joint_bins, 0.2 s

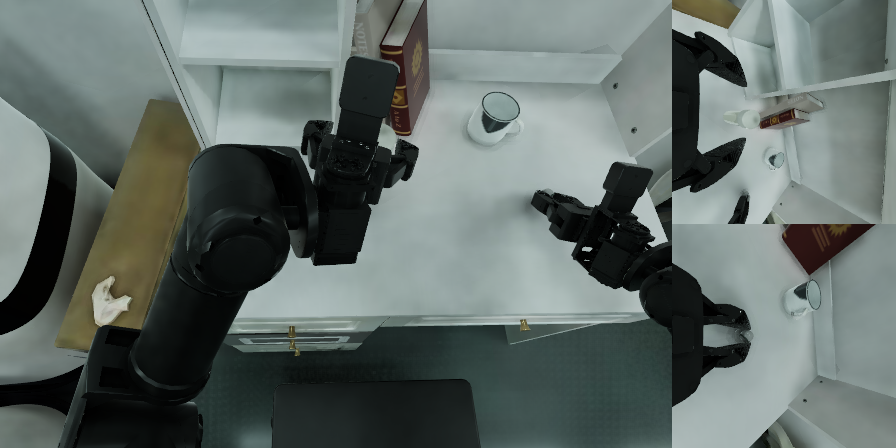R joints 2 -27 7 -109 -45 42 -31, 514 -311 35, 76 -12 -64, -16 -99 0, 25. L joints -20 26 -12 -132 87 71 62, 496 104 263, 80 -24 -55, -28 -96 0, 92. Camera 151 186 719, 40 -7 -91, -3 -100 6

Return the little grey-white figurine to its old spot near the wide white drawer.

129 128 129 130 130 125 129 39 128 128 128 128 128 128 128 255
